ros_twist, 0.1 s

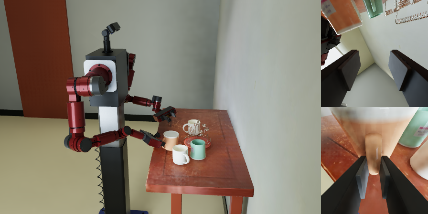R 361 -161 68, 69 51 -51, 59 -81 0, 15. L 400 48 166, 48 -86 17, 80 50 33, 44. Camera 516 -1777 904, -10 93 -34, 99 10 0

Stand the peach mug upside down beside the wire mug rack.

right_twist: {linear: {x: -0.001, y: -0.006, z: -0.007}, angular: {x: 0.00, y: 0.00, z: 0.00}}
right_gripper: {position: 0.000}
left_twist: {linear: {x: 0.000, y: 0.000, z: 0.000}, angular: {x: 0.00, y: 0.00, z: 0.00}}
left_gripper: {position: 0.043}
